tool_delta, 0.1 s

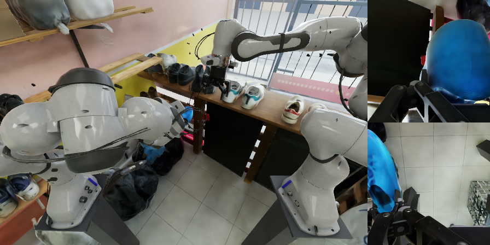R 137 492 732, -9 99 -12, 80 1 -60, 89. L -53 671 736, 23 80 55, -94 5 33, 66. Camera 720, -3 67 74, 100 4 0

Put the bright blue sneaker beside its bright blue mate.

R496509497497499501500 L506545496490498486461
